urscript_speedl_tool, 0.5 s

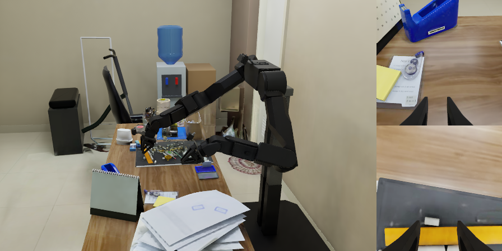R -248 770 1710, -40 91 -10, -28 -2 96, 39. L -23 689 1410, -86 50 -5, -6 -1 100, 20. Camera 824, 0 34 94, 100 0 0

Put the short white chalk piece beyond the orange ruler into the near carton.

speedl(in_tool([0.000, 0.000, -0.001, 0.00, 0.00, 0.00]), a=5) # right
rq_move(153) # right
speedl(in_tool([0.000, 0.000, 0.000, 0.00, 0.00, 0.00]), a=5) # left
rq_move(204) # left
